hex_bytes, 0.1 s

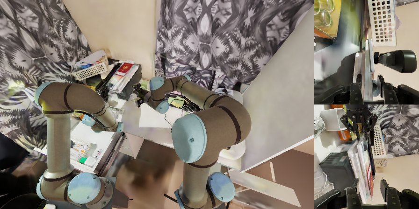R -153 663 682, -63 26 73, -17 -96 20, 42. L -381 741 758, 11 5 99, -6 -100 6, 32. Camera 919, 1 77 63, 100 -1 0

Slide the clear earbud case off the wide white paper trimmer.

80080080080080080084D80680280F800800800A4C
